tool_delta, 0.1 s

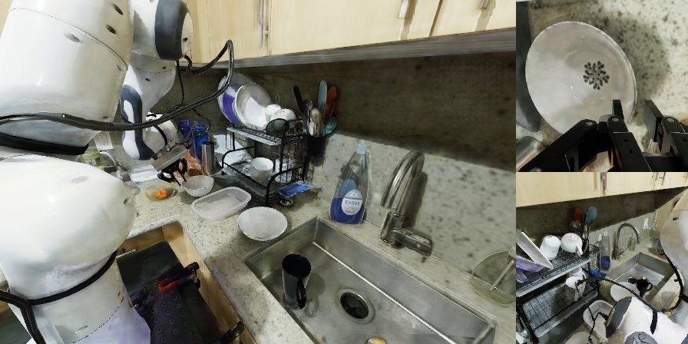R -337 420 810, 28 92 27, -71 39 -59, 26. Camera 507, 1 41 91, 100 -2 0

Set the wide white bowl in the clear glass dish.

R561490480502506504499
